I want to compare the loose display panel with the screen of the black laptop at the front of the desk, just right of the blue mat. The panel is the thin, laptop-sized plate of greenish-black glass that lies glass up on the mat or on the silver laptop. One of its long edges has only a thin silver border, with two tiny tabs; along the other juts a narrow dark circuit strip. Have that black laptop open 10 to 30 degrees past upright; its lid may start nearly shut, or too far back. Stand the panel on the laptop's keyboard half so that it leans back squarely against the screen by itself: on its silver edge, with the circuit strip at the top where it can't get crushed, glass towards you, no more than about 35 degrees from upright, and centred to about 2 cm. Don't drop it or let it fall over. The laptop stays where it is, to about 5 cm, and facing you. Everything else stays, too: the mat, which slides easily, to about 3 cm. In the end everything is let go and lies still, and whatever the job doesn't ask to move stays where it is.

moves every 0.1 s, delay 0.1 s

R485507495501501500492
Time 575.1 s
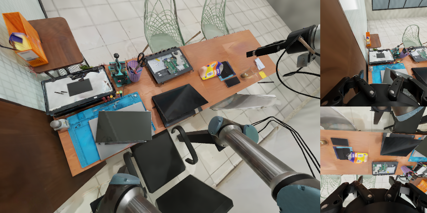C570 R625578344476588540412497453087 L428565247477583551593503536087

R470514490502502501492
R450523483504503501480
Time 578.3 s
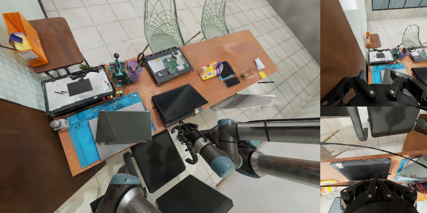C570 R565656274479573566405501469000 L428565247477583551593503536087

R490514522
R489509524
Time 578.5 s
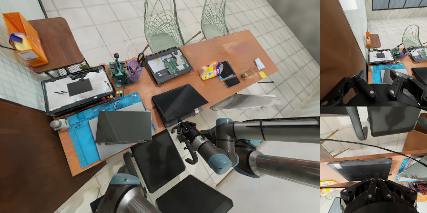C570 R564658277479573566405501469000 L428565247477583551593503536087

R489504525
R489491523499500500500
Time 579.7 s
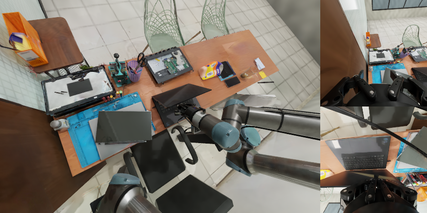C570 R554636299480580557406501465000 L428565247477583551593503536087

R473466563496497499500
R471473566497497499500
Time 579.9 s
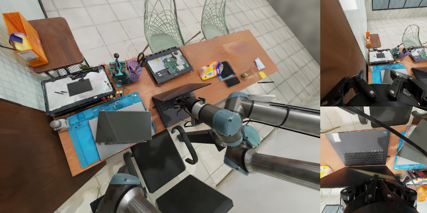C570 R551632306479581555407501464000 L428565247477583551593503536087

R470480568498497500500
R471487565499497500500
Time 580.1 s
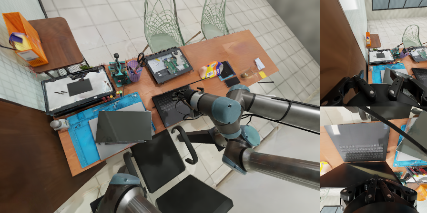C570 R548629314479582553407500463000 L428565247477583551593503536087

R473493562500497500500
R476498555
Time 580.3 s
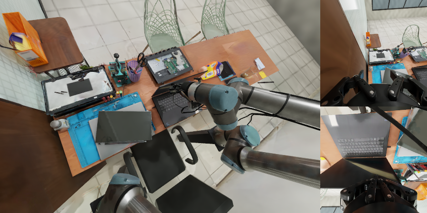C570 R545628320479582553408500462000 L428565247477583551593503536087

R479500549500497500500
R485501535
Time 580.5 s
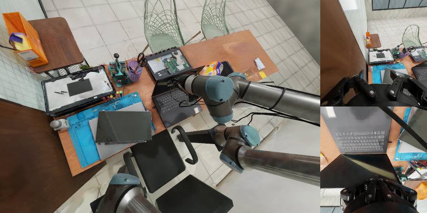C570 R541627328478582552408500461000 L428565247477583551593503536087

R490501523
R494500514
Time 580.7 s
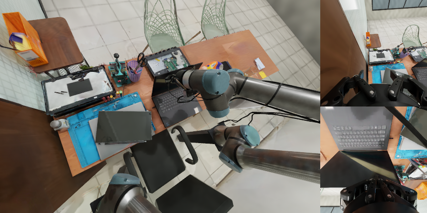C570 R540628332477582552409500460000 L428565247477583551593503536087

R497499507
R499499504
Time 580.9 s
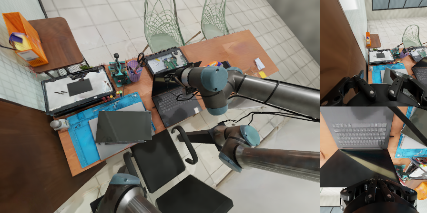C570 R539628333477582552409500459000 L428565247477583551593503536087

hold
hold
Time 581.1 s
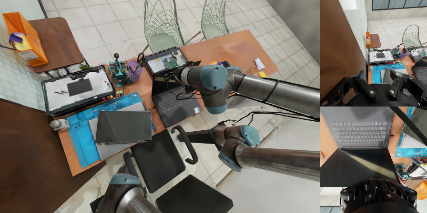C570 R539628334477582552409500459000 L428565247477583551593503536087

R501500498
R501500497
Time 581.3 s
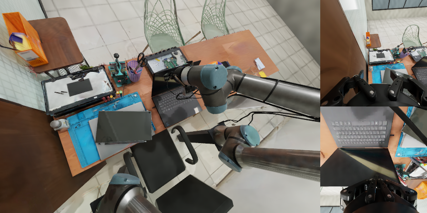C570 R539627334477582552409500459000 L428565247477583551593503536087

R501500497
R501500498
R500500498
hold
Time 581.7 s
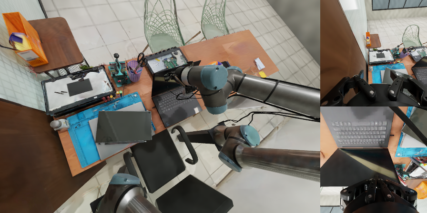C570 R539627334477582552409500459000 L428565247477583551593503536087

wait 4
R507496485499502503500
R513492469498503506500
R515493447494507514500
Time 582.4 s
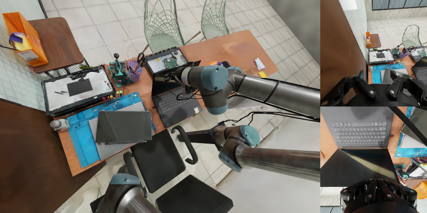C570 R540627332477582552408499460000 L428565247477583551593503536087

R514496430491510520500
R509502417487514527500
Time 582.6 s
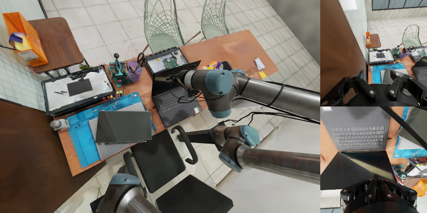C570 R541626327474582551408495462000 L428565247477583551593503536087

R505507409485516532500
R501511405483517535500
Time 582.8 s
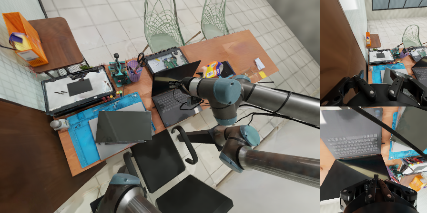C570 R542626318469581549407484467000 L428565247477583551593503536087

R499513403482518537500
R496517403482518537514
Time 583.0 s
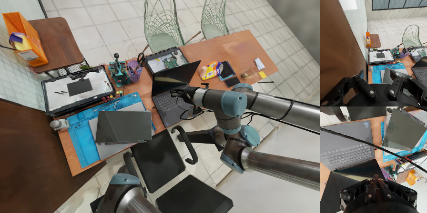C570 R542627307460579546408468476000 L428565247477583551593503536087

R494521404482518536500
R491527407483516534512
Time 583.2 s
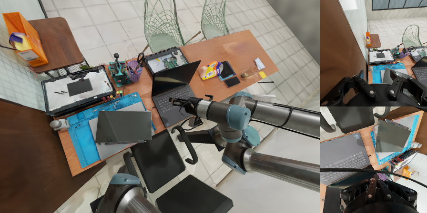C570 R542629295452576544413453485000 L428565247477583551593503536087

R488533411484515531511
R486538415486514529509
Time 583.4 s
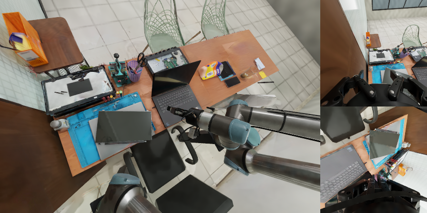C570 R540632284444571543420440495013 L428565247477583551593503536087

R484542418487513526507
R483545420487512525518
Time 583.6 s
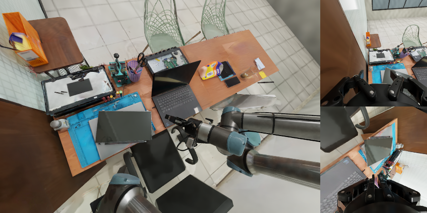C570 R537638271437565542430429505012 L428565247477583551593503536087

R482547422488512524519
R482549426489511523518
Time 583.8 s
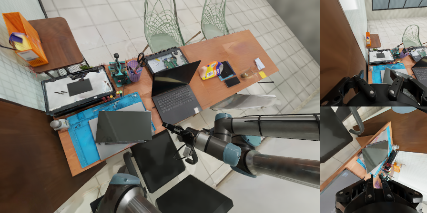C570 R535643262433560543438422512021 L428565247477583551593503536087

R482551430489510521517
R484554446492508517511
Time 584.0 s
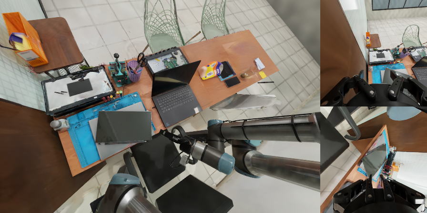C570 R533648255430557543444419517030 L428565247477583551593503536087

R488558461494506513509
R491556477496504508500
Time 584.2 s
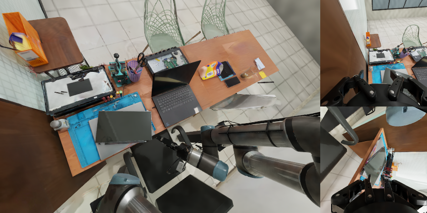C570 R530655247427552544453415523038 L428565247477583551593503536087

R494553488498502505500
R496539495
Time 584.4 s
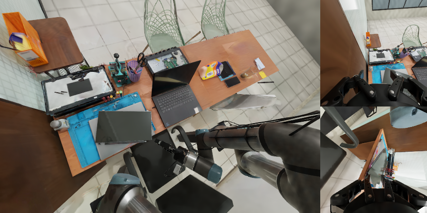C570 R529662244426551544456414525040 L428565247477583551593503536087

R498525498
R499514499
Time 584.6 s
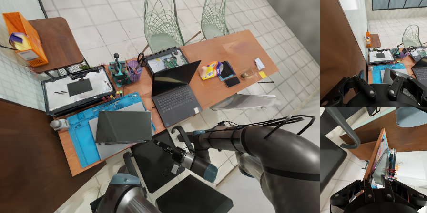C570 R529667244426550544457413525040 L428565247477583551593503536087

R500507500
R500503500
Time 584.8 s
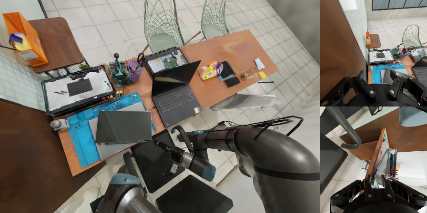C570 R529668244425550544457413525040 L428565247477583551593503536087

hold
hold
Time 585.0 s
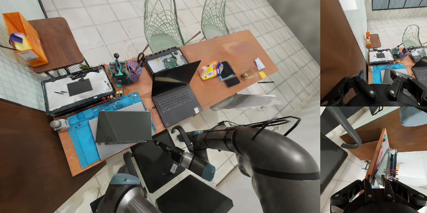C570 R529669244425550544457413525040 L428565247477583551593503536087

hold
hold
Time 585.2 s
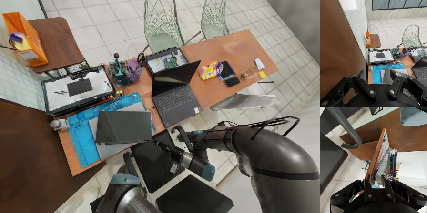C570 R529669244425550544457413525040 L428565247477583551593503536087

hold
R497501502
R495503503
R493504505
R492506506
R491506506
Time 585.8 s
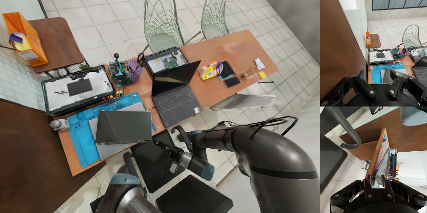C570 R528669244425550544457413525040 L428565247477583551593503536087

R492505505
R493504505
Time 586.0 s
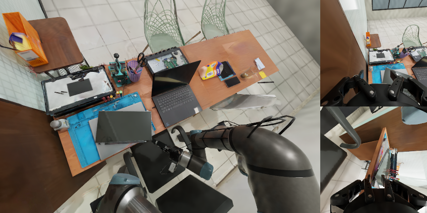C570 R527670245425550544457413525040 L428565247477583551593503536087

R493504504
R494503504
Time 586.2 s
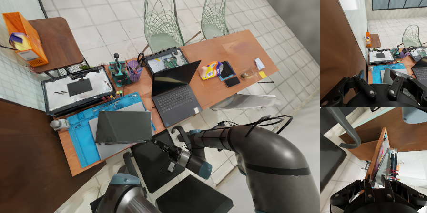C570 R526670245425550544457413525040 L428565247477583551593503536087

R494503504
R495503504
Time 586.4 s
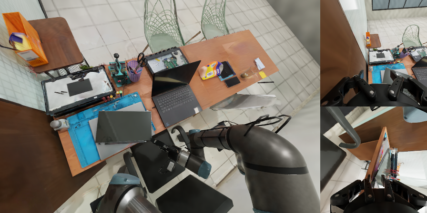C570 R525671246425550544457413525040 L428565247477583551593503536087

R495503503
R496503503
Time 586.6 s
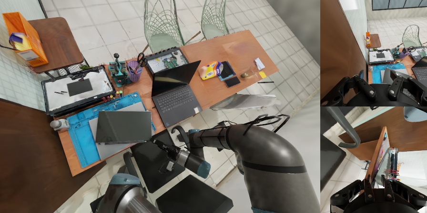C570 R525671246425550544457413525040 L428565247477583551593503536087

R496502503
R496502502
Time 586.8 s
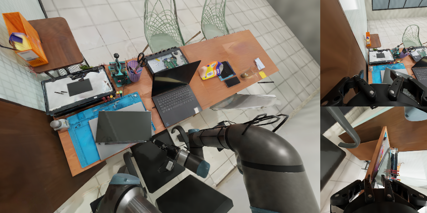C570 R524672247425550544457413525040 L428565247477583551593503536087

R496502502
R496502502
